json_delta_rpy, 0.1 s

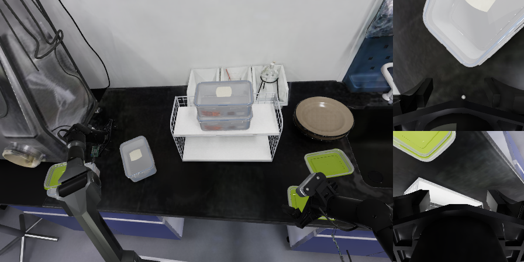R 246 -187 161, 42 48 -77, -72 69 3, 86. L 492 543 89, 50 -10 -86, -80 34 -50, 82. Camera 3 5 813, 59 18 -79, 12 -98 -13

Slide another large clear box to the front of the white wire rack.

{"left": {"position": {"x": -6.0, "y": 0.3, "z": -12.3}, "rotation": {"roll": -0.2, "pitch": 2.2, "yaw": -0.6}}}
